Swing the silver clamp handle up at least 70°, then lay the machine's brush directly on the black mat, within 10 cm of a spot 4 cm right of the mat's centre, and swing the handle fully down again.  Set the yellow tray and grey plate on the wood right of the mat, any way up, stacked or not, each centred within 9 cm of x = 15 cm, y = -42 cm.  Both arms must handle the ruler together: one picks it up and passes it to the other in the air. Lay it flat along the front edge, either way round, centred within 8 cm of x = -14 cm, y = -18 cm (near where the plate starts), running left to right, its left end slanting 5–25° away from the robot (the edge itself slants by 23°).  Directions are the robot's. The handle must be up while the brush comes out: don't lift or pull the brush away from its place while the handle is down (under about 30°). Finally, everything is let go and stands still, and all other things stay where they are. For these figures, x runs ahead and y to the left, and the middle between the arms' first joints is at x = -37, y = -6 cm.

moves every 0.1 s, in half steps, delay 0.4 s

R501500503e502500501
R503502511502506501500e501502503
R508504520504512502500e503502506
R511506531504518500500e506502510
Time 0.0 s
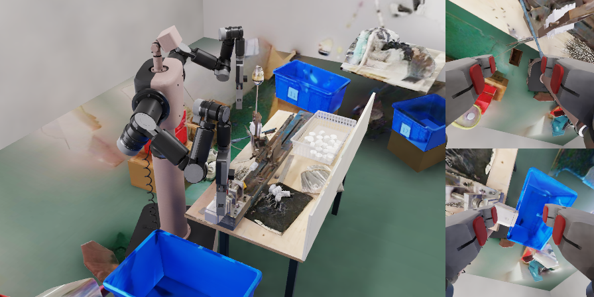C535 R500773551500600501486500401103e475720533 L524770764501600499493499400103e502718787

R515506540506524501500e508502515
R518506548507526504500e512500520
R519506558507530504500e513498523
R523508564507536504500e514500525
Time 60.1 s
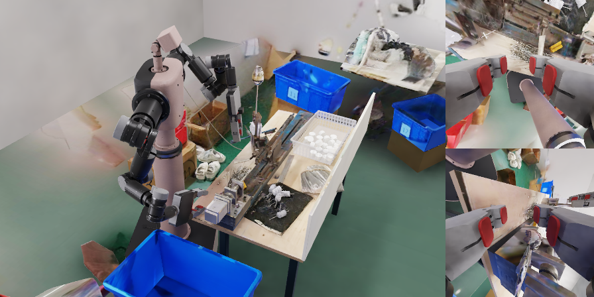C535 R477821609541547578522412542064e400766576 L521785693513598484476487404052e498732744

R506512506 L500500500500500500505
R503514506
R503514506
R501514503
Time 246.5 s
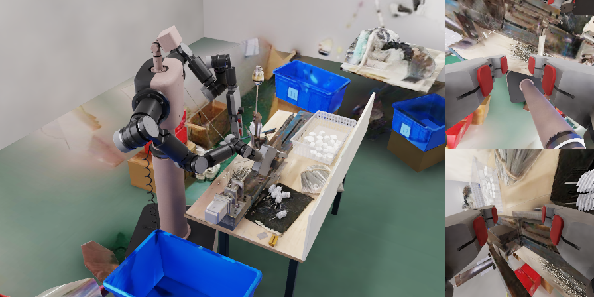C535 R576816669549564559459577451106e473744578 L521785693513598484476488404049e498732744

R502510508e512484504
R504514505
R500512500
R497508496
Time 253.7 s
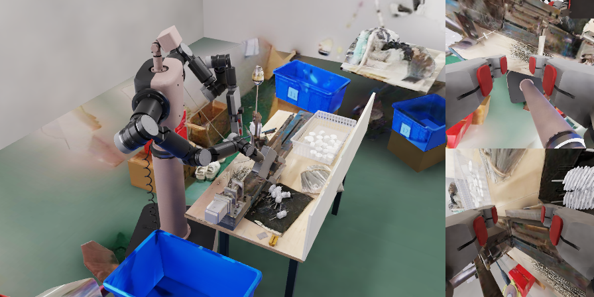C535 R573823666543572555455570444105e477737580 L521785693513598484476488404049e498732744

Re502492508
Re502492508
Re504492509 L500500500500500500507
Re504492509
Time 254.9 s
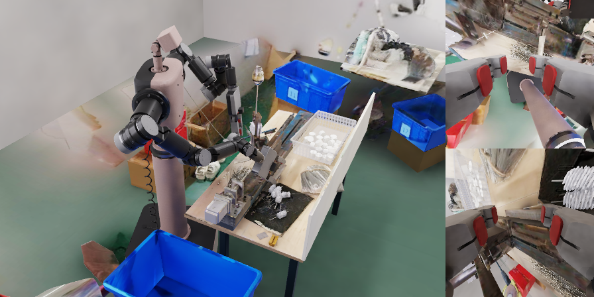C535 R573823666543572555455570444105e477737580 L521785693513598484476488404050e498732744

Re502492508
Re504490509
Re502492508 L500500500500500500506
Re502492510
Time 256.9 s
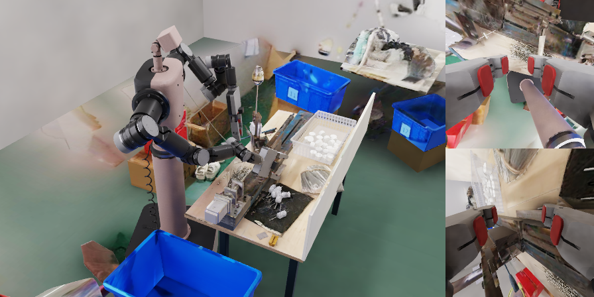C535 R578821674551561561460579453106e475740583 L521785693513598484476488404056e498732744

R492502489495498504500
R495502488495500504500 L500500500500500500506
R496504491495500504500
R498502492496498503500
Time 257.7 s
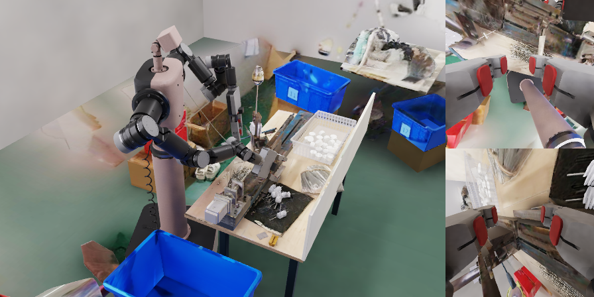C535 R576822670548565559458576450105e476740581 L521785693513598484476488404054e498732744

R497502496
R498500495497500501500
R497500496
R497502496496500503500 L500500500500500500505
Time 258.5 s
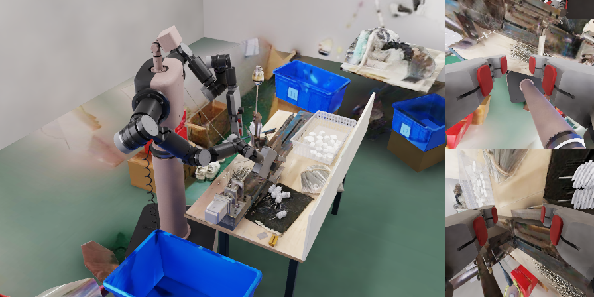C535 R574823668545570556456572446104e477738581 L521785693513598484476488404050e498732744

R498500495496500503500
R497502496
R497502496499500502500 L500500500500500500507
R497502496499498502500
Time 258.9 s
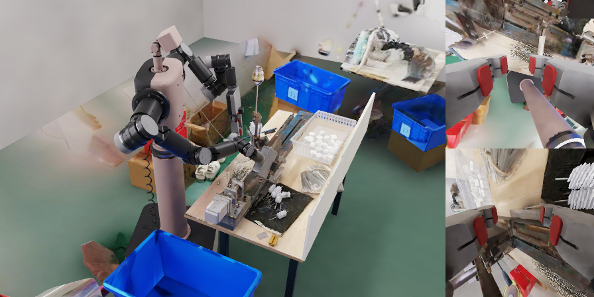C535 R574823667543571555456570444104e478736581 L521785693513598484476488404055e498732744

hold
hold
hold
L500500500500500500505
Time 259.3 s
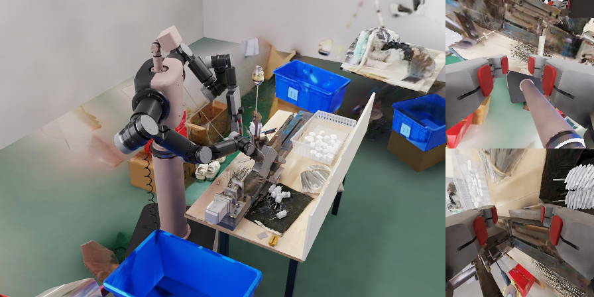C535 R573823667542573554455569443103e478735582 L521785693513598484476488404056e498732744

hold
L500500500500500500506
hold
hold
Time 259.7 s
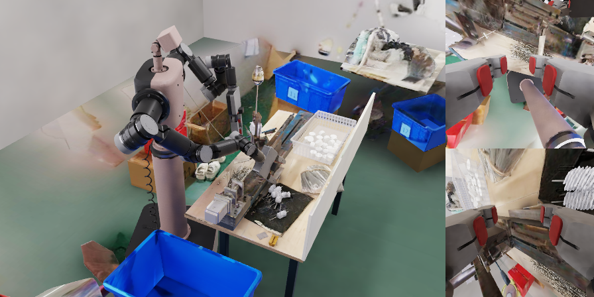C535 R573823666542573554455569443104e478734582 L521785693513598484476488404048e498732744

hold
hold
L500500500500500500507
hold
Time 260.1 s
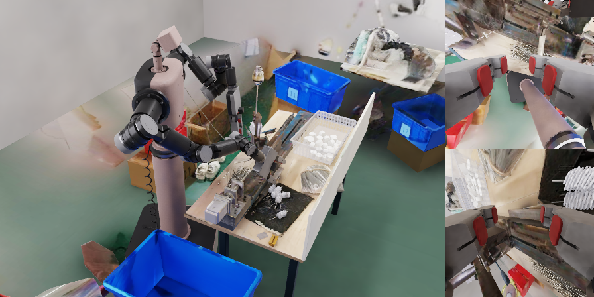C535 R573823666542573554455569443104e478734582 L521785693513598484476488404053e498732744

L500500500500500500505
hold
hold
hold
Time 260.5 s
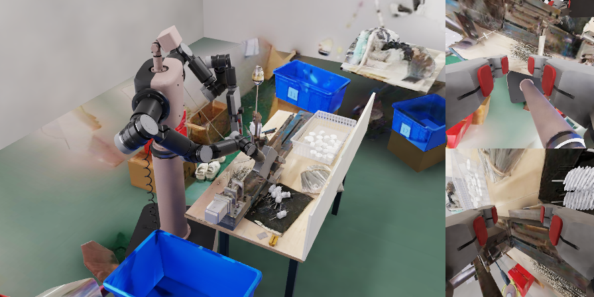C535 R573823666542573554455569443104e478734582 L521785693513598484476488404056e498732744

R501488503
R503476506 L500500500500500500506
R510482512505502496500
R516486522509504491500
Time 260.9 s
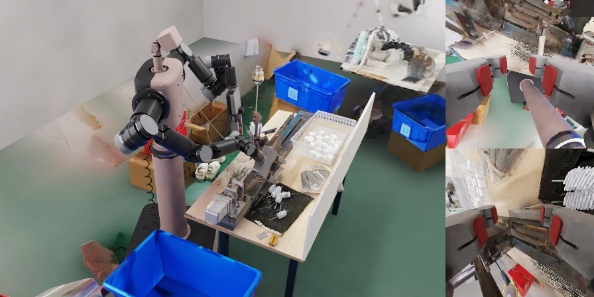C535 R573823666542573554455569443104e478734582 L521785693513598484476488404049e498732744

R511494522511504492500
R511494522512504490500
R511494522513504489500 L500500500500500500505
R509496521512504490500
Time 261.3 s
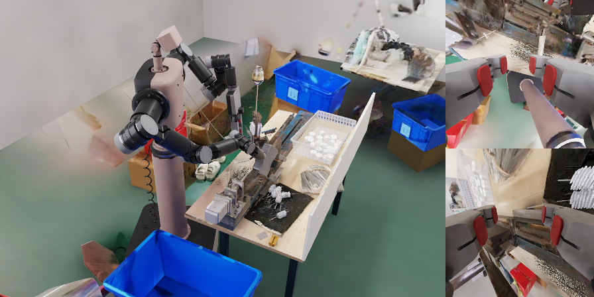C535 R575820669545570556456571446106e477736581 L521785693513598484476488404053e498732744

R506504514506502497500
R505510512
R501510503
R497506496 L500500500500500500505
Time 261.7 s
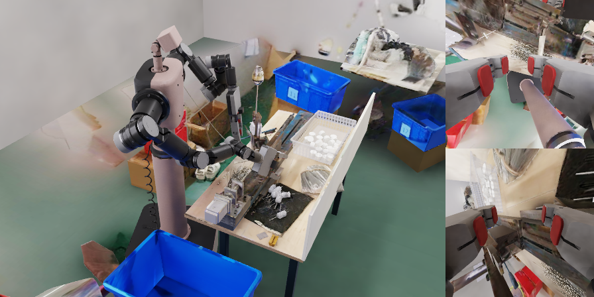C535 R578819673551561560460579453106e475741581 L521785693513598484476488404055e498732744

R494508494
R495510493 L500500500500500500505
R494506490499500502500
R493504487495498504500
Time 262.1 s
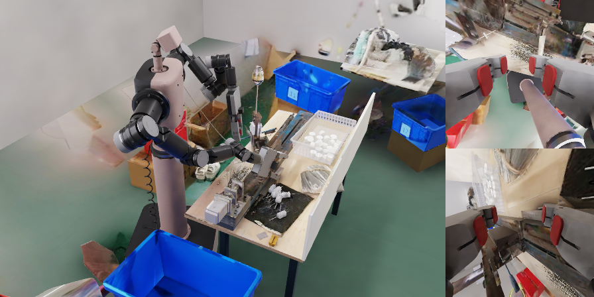C535 R578820674551561561460580454106e474741583 L521785693513598484476488404050e498732744

R493504487494498503500
R495502488495500504500
R494504490495500504500 L500500500500500500507
R495502493495498504500
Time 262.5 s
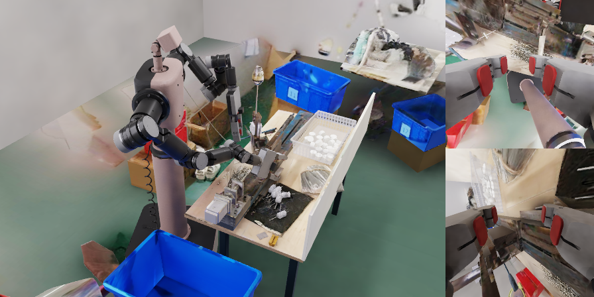C535 R577822672550562560459578453105e474742581 L521785693513598484476488404053e498732744

R497500494
R497500494496500503500
R497502494496500503500
R497500494496498503500
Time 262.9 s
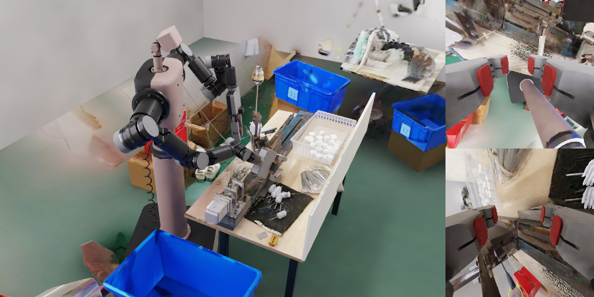C535 R575822670548566558457575450104e475741580 L521785693513598484476488404056e498732744

R497500496
R499500497497500501500 L500500500500500500505
R497502496
R497502496498500504500
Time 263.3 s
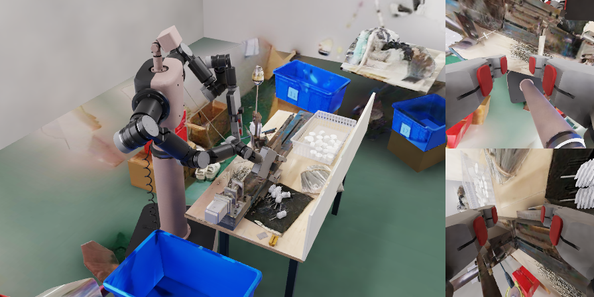C535 R575822669546568557456573448104e476740580 L521785693513598484476488404049e498732744

R497502496e504490509
R497500496496500503500
R497500496 L500500500500500500506
R498500495
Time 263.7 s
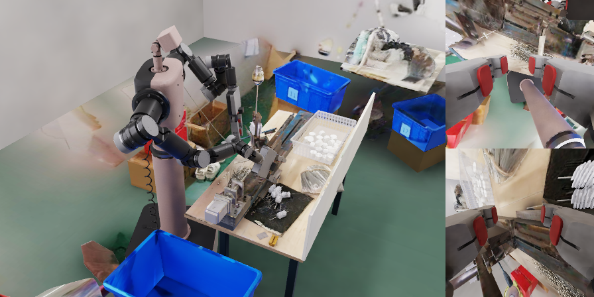C535 R574823668545570556456572446103e476739580 L521785693513598484476488404054e498732744

R497502496499498502500
R497502496496498503500e506488506
R497500496
R497500496499500502500 L500500500500500500507
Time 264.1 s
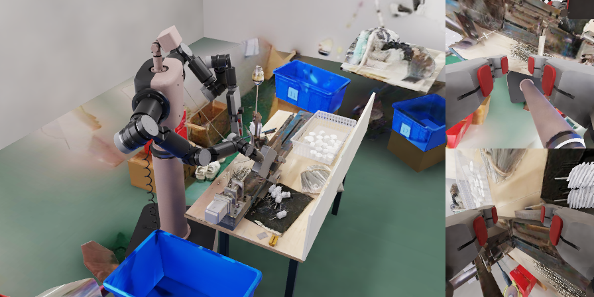C535 R574823667544571555455570445105e477737581 L521785693513598484476488404054e498732744

hold
hold
hold
hold
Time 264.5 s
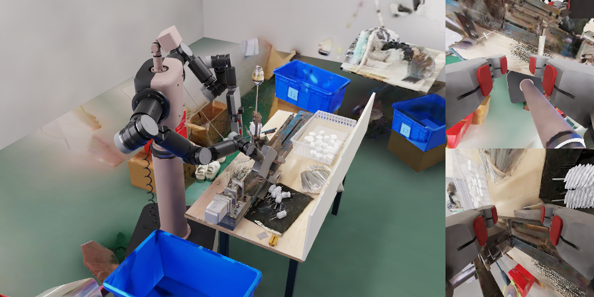C535 R573823666543573554455569443104e477736581 L521785693513598484476488404050e498732744

L500500500500500500505
hold
L501500498500500500505
hold
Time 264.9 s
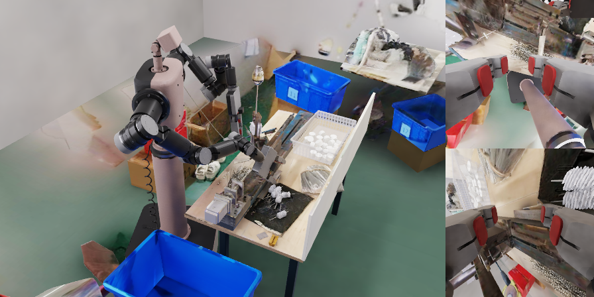C535 R573823666543573554455569443104e478736581 L521785693513598484476488404056e498732744

hold
hold
hold
L500500500500500500507
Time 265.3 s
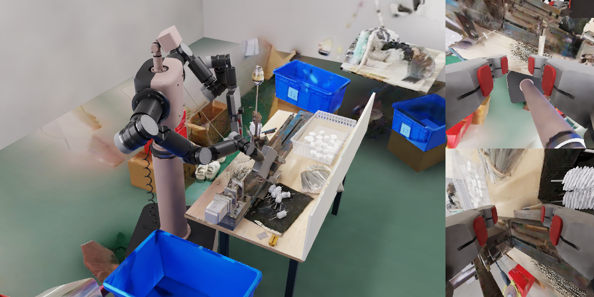C535 R573823666543573554455569443104e478736581 L521785693513598484476488404053e498732744

hold
hold
hold
hold
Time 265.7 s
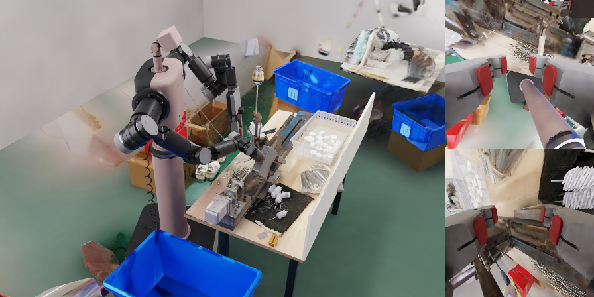C535 R573823666543573554455569443104e478736581 L521785693513598484476488404050e498732744

L500500500500500500506
hold
hold
hold
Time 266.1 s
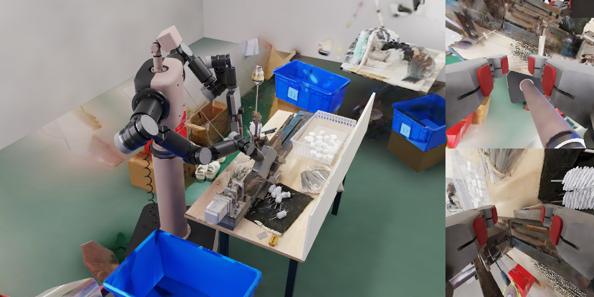C535 R573823666543573554455569443104e478736581 L521785693513598484476488404056e498732744

hold
hold
hold
L500500500500500500505
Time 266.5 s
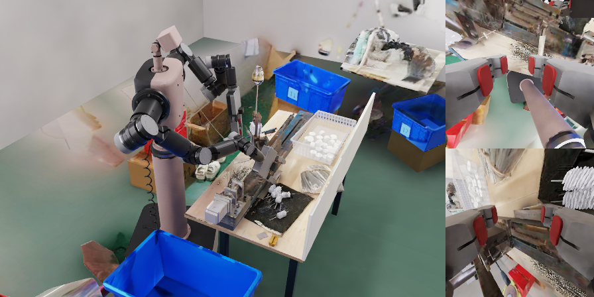C535 R573823666543573554455569443104e478736581 L521785693513598484476488404052e498732744

hold
hold
hold
hold
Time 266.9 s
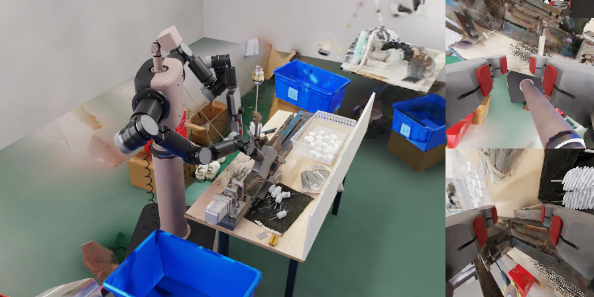C535 R573823666543573554455569443104e478736581 L521785693513598484476488404050e498732744

L500500500500500500507
hold
L500500500500500500505
hold
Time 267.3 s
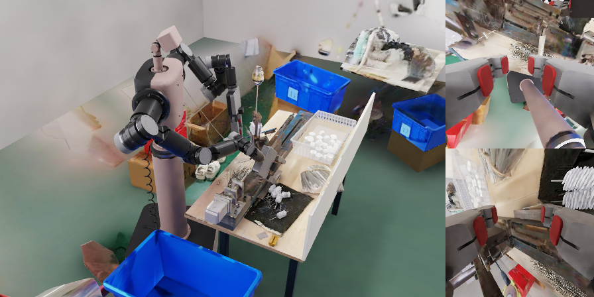C535 R573823666543573554455569443104e478736581 L521785693513598484476488404055e498732744

hold
hold
hold
L500500500500500500505
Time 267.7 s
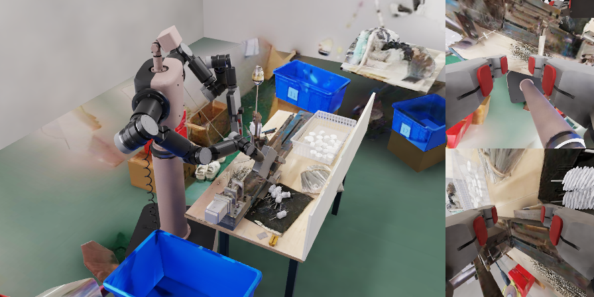C535 R573823666543573554455569443104e478736581 L521785693513598484476488404052e498732744

hold
hold
hold
hold
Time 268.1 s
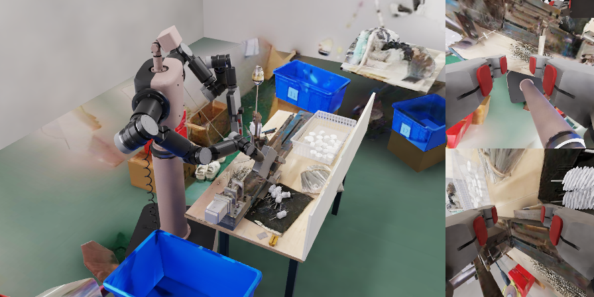C535 R573823666543573554455569443104e478736581 L521785693513598484476488404051e498732744

L500500500500500500507
hold
hold
hold
